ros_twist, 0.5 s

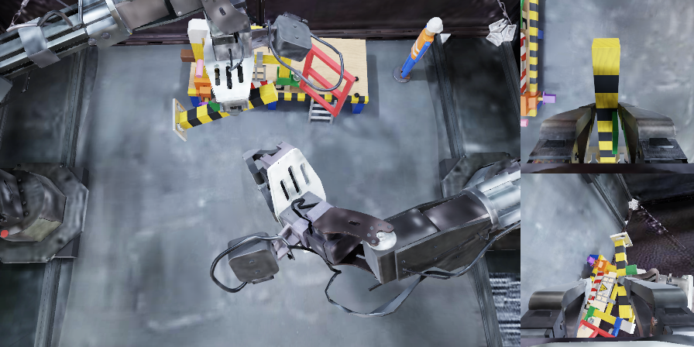R -10 21 297, 59 57 -57, 49 31 82, 36. L 114 52 255, -15 -9 -98, -98 -8 16, 19. Camera -177 20 787, 31 -1 -95, -3 -100 0

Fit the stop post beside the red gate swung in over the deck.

right_twist: {linear: {x: 0.079, y: 0.072, z: -0.068}, angular: {x: -0.07, y: -0.47, z: -0.02}}
right_gripper: {position: 0.036}
left_twist: {linear: {x: 0.000, y: 0.000, z: 0.001}, angular: {x: 0.00, y: 0.00, z: 0.00}}
left_gripper: {position: 0.000}
